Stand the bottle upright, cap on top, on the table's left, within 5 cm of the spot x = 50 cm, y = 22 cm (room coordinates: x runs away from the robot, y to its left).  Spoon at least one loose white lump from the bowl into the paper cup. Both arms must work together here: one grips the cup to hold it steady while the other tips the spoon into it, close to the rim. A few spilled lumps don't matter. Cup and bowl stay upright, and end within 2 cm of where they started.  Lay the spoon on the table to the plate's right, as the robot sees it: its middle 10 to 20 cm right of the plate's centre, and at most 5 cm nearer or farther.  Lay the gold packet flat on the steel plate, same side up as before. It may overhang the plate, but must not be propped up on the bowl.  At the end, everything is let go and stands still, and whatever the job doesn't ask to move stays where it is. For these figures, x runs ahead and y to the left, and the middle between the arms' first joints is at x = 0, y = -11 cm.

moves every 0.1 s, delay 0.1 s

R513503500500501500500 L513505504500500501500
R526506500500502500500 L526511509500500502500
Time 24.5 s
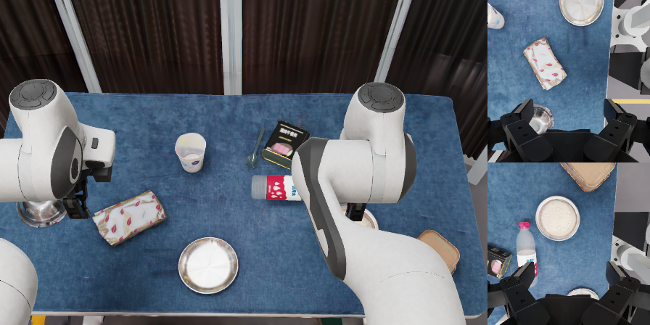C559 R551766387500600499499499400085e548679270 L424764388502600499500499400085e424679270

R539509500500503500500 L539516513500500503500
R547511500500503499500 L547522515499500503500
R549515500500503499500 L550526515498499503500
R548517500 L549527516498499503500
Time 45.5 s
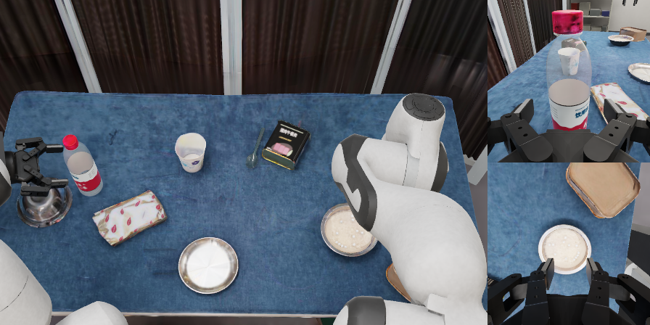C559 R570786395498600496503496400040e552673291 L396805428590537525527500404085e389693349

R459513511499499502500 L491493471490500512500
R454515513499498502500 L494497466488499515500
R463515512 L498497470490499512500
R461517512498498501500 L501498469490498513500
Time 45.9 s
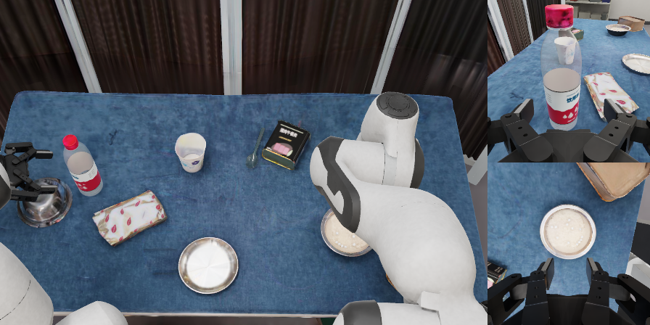C559 R557788397497600496508497400040e551672293 L391805422585547523527497404085e392689345

R459519513497498501500 L502500468489498515500
R453520515497498501500 L503502466488498517500
R462517514497499501500 L504500471490499514500
R460517516497499501500 L505498471490499514500
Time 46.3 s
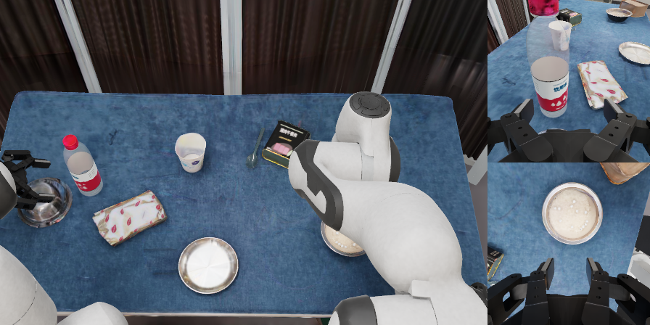C559 R546791398496600495513496401040e551672296 L390806417579558520529494404085e396685341

R458516518497498502500 L505500471490498515500
R453516520497497502500 L506502469489498516500
R461514518497499501500 L506500473491498514500
R459516518497499501500 L508499472491498514500
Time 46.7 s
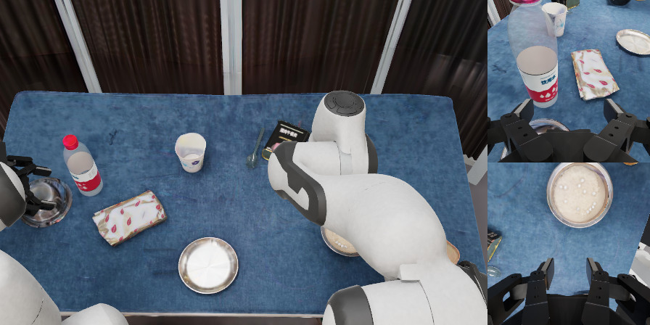C559 R537793400496600494517495402040e550671300 L391808413573566517530491405085e400681338

R456517519497498501500 L508499472490497515500
R450518520497497502500 L510500471489497517500
R458516518497499502500 L509499475491498514500
R456517518497499502500 L512499476492498515500
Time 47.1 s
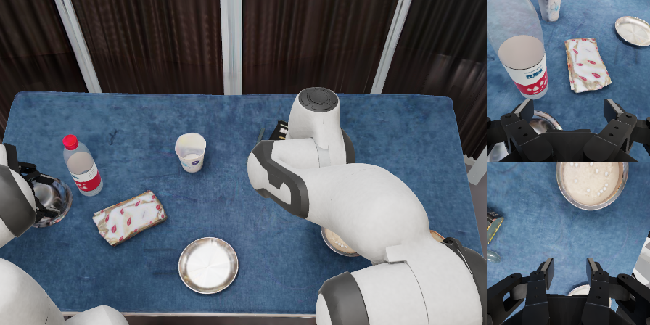C559 R525795403495600493523494403040e548671307 L394809408564576512533487406085e406678333

R455518518497498501500 L513500476491498516500
R449519519497497502500 L514501475490497517500
R457517516497499502500 L512499478492498514500
R455518516497499502500 L514498479493498515500
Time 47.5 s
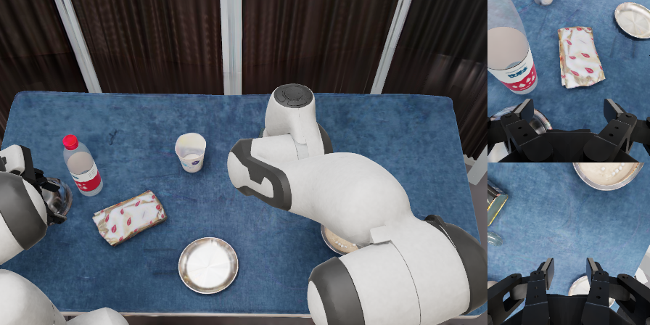C559 R516797405495600492527494404040e546672313 L397810405556582507535484408085e410676329

R453519517497499502500 L515499479493497516500
R448519518497498502500 L518500479492497518500
R456518516497499502500 L515499481494498515500
R454519516496498502500 L516499482494498515500
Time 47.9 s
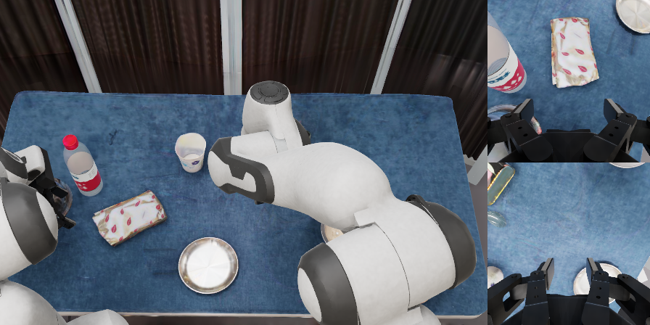C559 R504800408495599491532493405040e542673320 L403812401545589501538482409085e415674325

R452520516496498502500 L515499481494497516500
R446520517496498502500 L516500480493497518500
R454519514497499502500 L513499483495498515500
R453520514497499502500 L507497486497498511500
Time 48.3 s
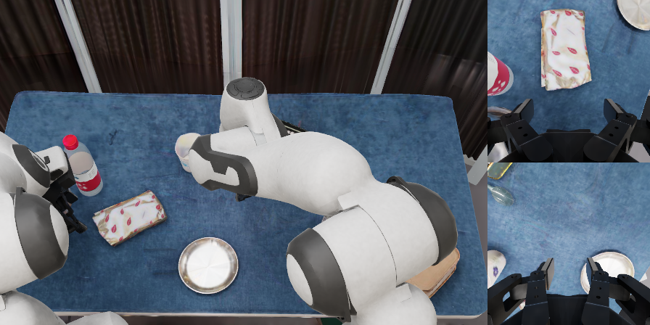C559 R494802411494599490536493407040e539675326 L407813399536593496541480411085e418673323

R452520515496498502500 L499496489499498508500
R447521516496498502500 L494496490500498507500
R455519514497499501500 L493496491500498506500
R453520513496499501500 L493496491500498506500
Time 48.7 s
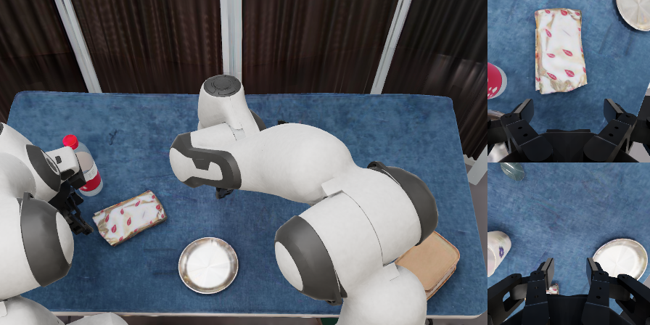C559 R483804413493599489540493409040e535677333 L410813398533594494541480411085e420673322

R452521513496498500500 L494496490500499506500
R451521514496497500500 L494496491501499506500
R458519513496498500500 L494496491501498506500
R463519512496498499500 L494496491501498506500
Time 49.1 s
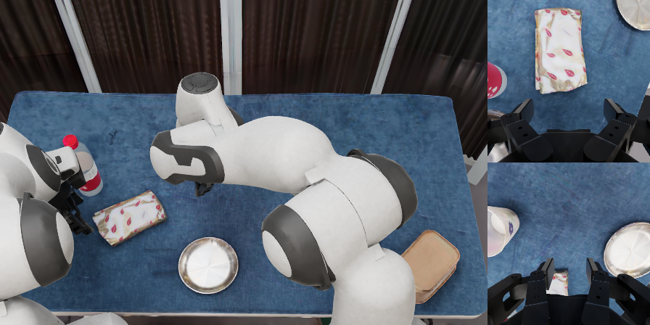C559 R471806416492599488544493410040e531681339 L410813398533594494541480411085e420673322

R468518511497498499500 L494496490500498506500
R471517510497499498500 L494496490500499506500
R474516509497499498500 L494496491500499506500
R477516508497499498500 L495496491500499505500
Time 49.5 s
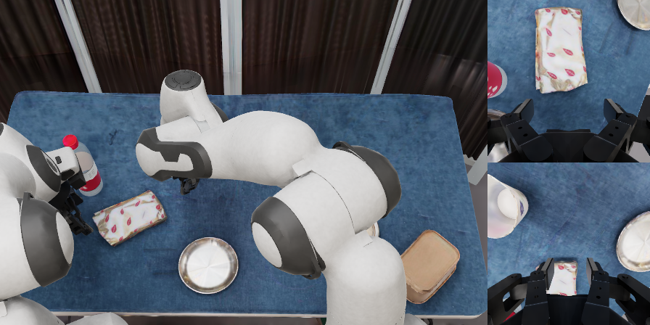C559 R463808418491599487547492412040e528684344 L410813398533594494541480411085e420673322

R481515508497499498500 L495496491501498505500
R483515507498500498500 L495496491501498505500
R484515507498500498500 L495496491501498505500
R484515506498500498500 L495495491501498505500
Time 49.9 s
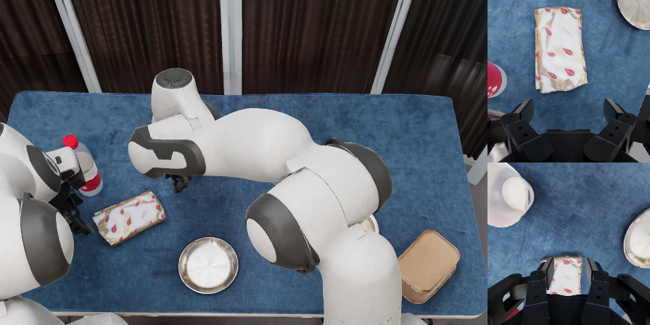C559 R458809419491599486549492413040e526686346 L410813398533594494541480411085e420673321

R484514506498500497500 L495495491501498505500
R487514505498500497500 L495495492500499505500
R490513504498501497500 L496496493500499505500
R492513504498501498500 L496497494500499504500
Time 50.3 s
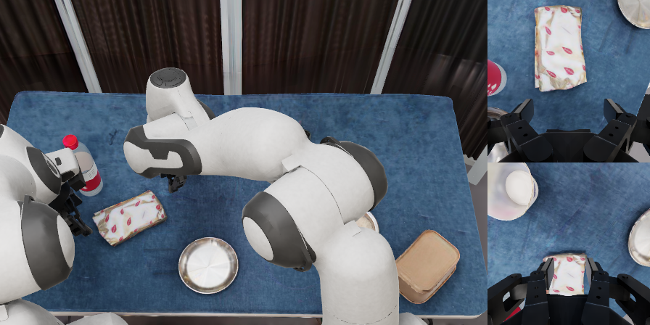C559 R456810420491599486550492414040e525687347 L409813397532595494542481411085e420673320

R494512504498501498500 L496497494500499504500
R494512504498501498500 L496498494500499504500
R494512504498501498500 L496498494500499504500
R494512503498501498500 L496497494500499504500
R494512503498501498500 L496497494500499504500
R494512503498501498500 L496497494500499504500
R494512503498501498500 L496497494500499504500
R494512503498501498500 L496497494500499504500
R495512503498501498500 L497497495500499503500
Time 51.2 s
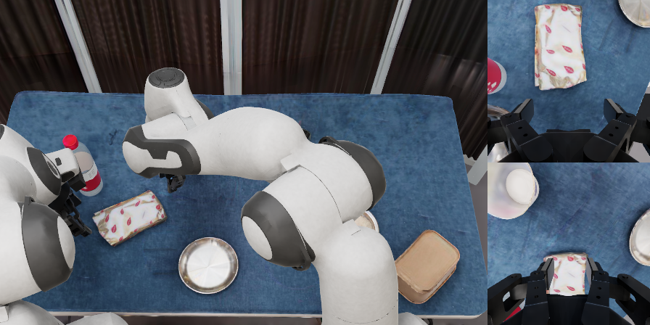C559 R455810420492599485549491414040e524688349 L409813397530595494543481412085e421672319

R496509503 L498498496
R498505502 L499499498
hold
hold
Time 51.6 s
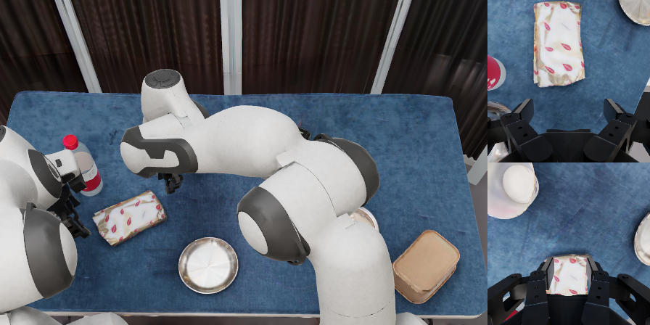C559 R454813420492598484549490413040e523690351 L409812396529596495544482412085e421672318

R501498500
R501498500
hold
hold
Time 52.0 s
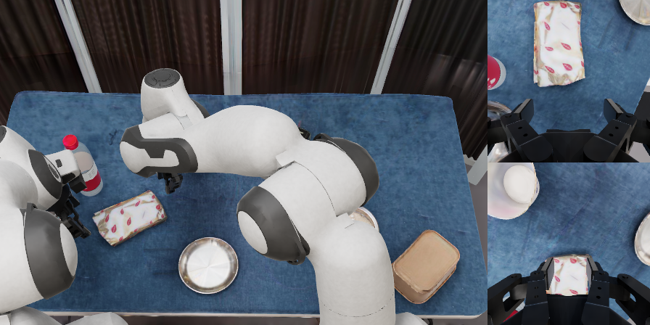C559 R454813421493598484549490413040e523690351 L408812396529596495544482412085e422672318

hold
hold
hold
L500501501500500500460
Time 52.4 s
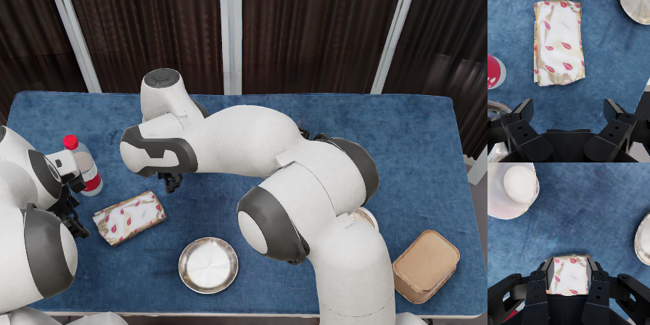C559 R454813421493598484549489413040e523690351 L408812396529596495544482412085e422672318

L500501501500500500460
L500501500500500500460
L500501500500500500460
L500501500500500500460
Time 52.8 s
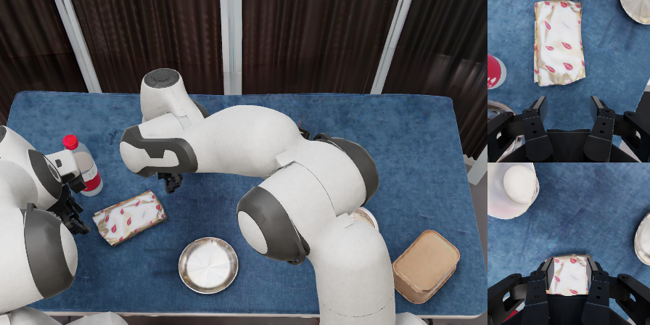C559 R454813421493598484549489413040e523690351 L408812396528596495544482412044e422672318

L500501500500500500460
L500500500500500500466
L500500500500500500482
hold
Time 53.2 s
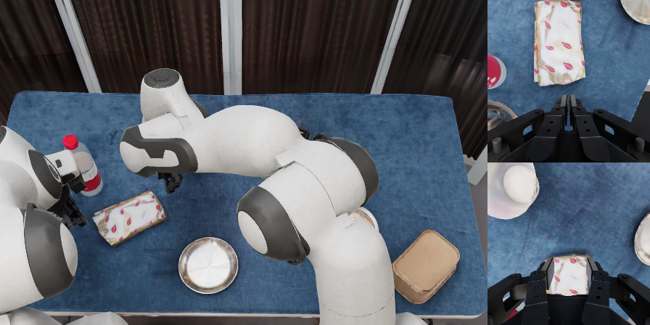C559 R454813421493598484549489413040e523690351 L408812396528596495544482412001e422672318

hold
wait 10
R499513498500503500500 L497513502500503500499
R498527496500505500500 L494526504500505500499
R497538496500505500500 L495537505500505499499
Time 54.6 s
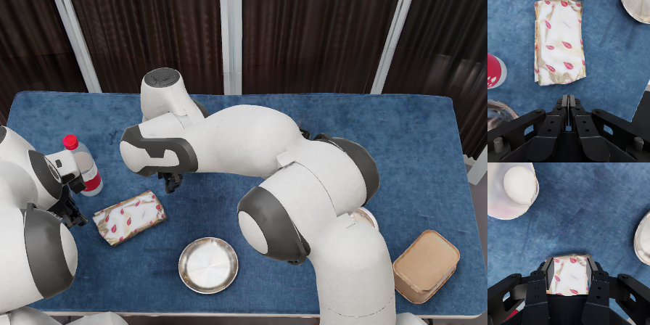C559 R454813420493598484548489413040e523690351 L408812396528596495544483412001e421672319

R495545497500503500500 L498543505499505499499
R493543499 L500540505499504498499
R492538500 L503535506499503497499
R491531501 L505528509500503497499
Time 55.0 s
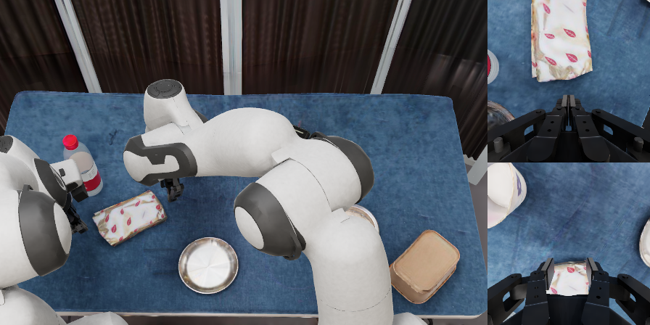C559 R455823418493598482545487412040e521693354 L406823395526596493542483411001e418674327

R491526502 L505522511501502497499
R491522503 L506518512502502497499
R492518504 L506514511502502497499
R491518504 L506513511501501497499
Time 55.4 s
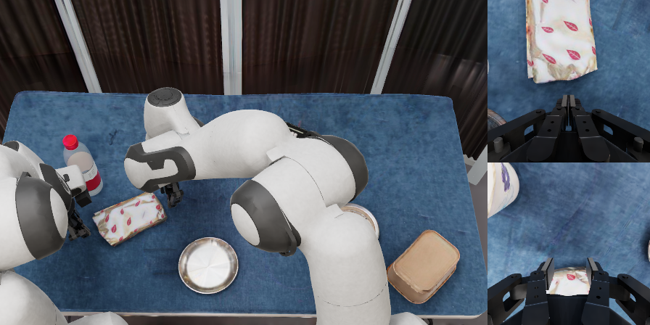C559 R454827418493598482545487412040e520696356 L407828395526596493541482411001e415676332

R491518504 L506513511501501497499
R491520504 L506514511501501497499
R490521504 L507516511501501497499
R491519505 L506514511501501497499
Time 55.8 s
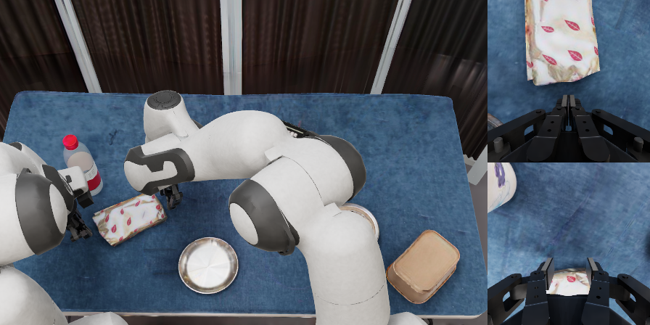C559 R454829417493598482545487412040e520696356 L407829395525596493541482410001e415677334

R492516505 L506511510501501497499
R492513506 L505509510502501497499
R493512507 L504507510502501497499
R493511507 L504506509502501497499
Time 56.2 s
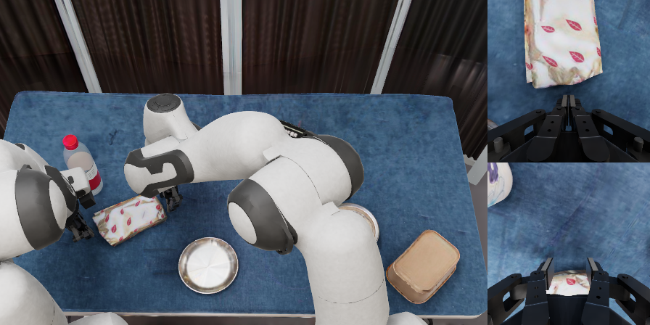C559 R453830417493598482545487412040e519697357 L408831396525596492541482411001e414677336

R493511507 L504506508501501497499
R493511507 L504506508501501497499
R493511507 L504506508501501497499
R493511507 L504506508501501497499
R494511506 L504506508501501497499
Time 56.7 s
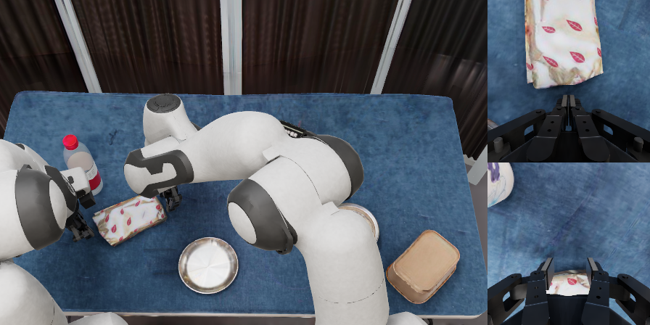C559 R453831418492598483545488411040e519698357 L408831396526596493541482410001e414678336

R496509504 L503506507501501497499
R498505503 L502505505
R499501502 L500503503
R500498502 L499501501
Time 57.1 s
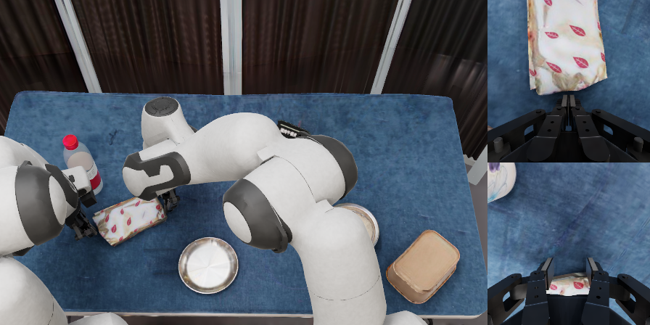C559 R451834418492598484545489411040e517699359 L409833398528596493540482410001e414679338

R501498501
R502498500
R502498500
R502498500
R502498500
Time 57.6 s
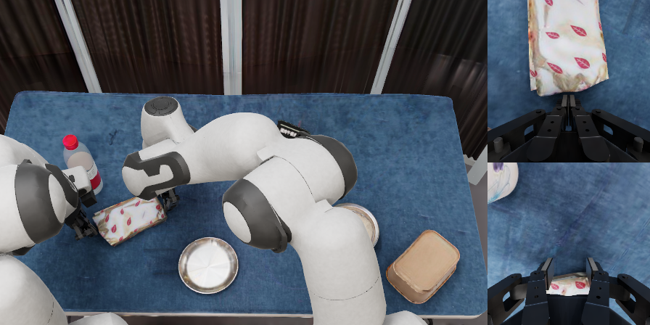C559 R451834419492598484545489411040e517700359 L409833398528596493540482410001e413679339

R502498500
R502498500
R501498500
R501498499
